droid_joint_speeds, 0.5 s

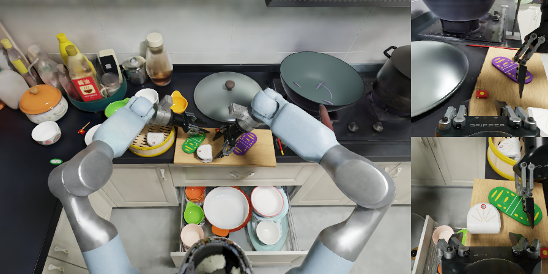R joints -103 -65 73 76 83 -16 -65, 530 -19 63, -3 54 -84, 100 5 0, 82. L joints 108 71 -53 -66 -117 -3 58, 638 12 62, 17 -80 -57, -98 -20 0, 44. Camera 2 18 891, 58 0 -82, 0 -100 0

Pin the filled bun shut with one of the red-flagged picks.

[0.00, 0.07, 0.00, 0.00, 0.00, 0.05, -0.03, 0.20, 0.00, 0.00, 0.00, 0.00, 0.00, 0.00, 0.00, 0.60]
